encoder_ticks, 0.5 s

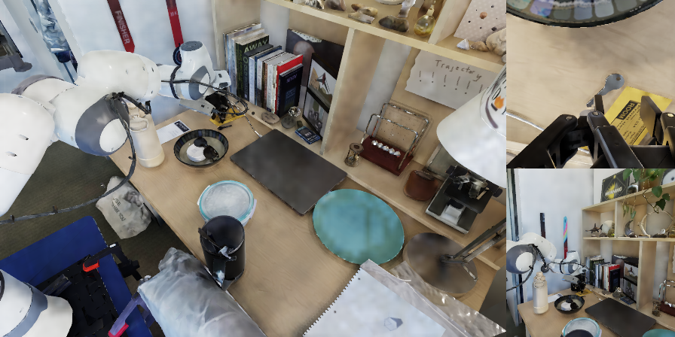R joints 19 62 10 -60 -13 136 10, 765 355 59, 24 9 -97, -35 94 0, 41. Camera 273 -454 744, 44 53 -72, 77 -64 0
2268,2758,2156,1366,1896,3594,2157,41

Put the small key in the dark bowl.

2277,2835,2156,1468,1897,3583,2144,40
